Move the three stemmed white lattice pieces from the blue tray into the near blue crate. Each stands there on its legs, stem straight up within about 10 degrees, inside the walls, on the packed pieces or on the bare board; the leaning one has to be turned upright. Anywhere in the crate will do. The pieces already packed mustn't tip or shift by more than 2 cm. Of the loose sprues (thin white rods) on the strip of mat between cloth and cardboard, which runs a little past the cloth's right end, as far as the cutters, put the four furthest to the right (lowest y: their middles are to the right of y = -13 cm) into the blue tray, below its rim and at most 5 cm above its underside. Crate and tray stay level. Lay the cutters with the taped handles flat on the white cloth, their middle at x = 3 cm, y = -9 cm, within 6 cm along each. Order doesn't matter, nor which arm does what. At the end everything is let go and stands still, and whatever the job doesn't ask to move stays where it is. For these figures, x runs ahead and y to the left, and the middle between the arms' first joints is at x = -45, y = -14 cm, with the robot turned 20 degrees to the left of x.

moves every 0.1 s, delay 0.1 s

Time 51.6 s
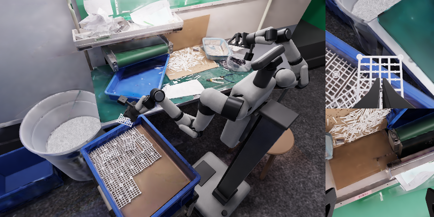C548 R599646502449561560414463464090e687674457 L443709418431568525533499594002e544711399

L500501464
L500500465499501501498
L500502465
L500503468e508505491
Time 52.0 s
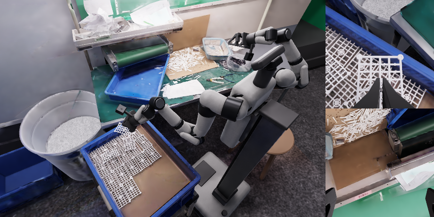C548 R599646502449561560414463464090e687674457 L444710403431568524532499595002e544713391

L500505468e510504498
L500508468
L501512470500503499498
L501513470500503499498
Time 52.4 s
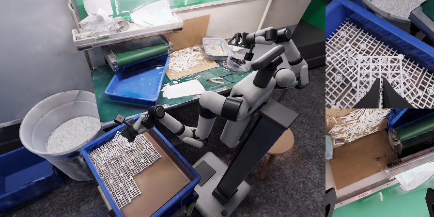C548 R599646502449561560414463464090e687674457 L443711389430567523532500595002e547715388

L500513470e506501503
L500513469500502498498e504500503
L501514471501502498498
L500512470
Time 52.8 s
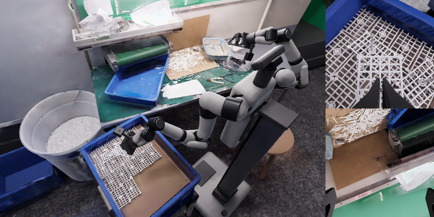C548 R599646502449561560414463464090e687674457 L444716375431569524533500594002e550715387

L499511470500502499498
L499512470
L499513472499502499498
L500514475e502501482
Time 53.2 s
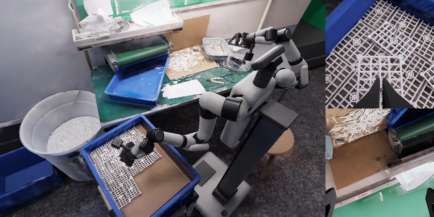C548 R599646502449561560414463464090e687674457 L444721362432569524534500594002e550715384

L500510486500502499498e502501484
L500511488
L499513492
L498514493
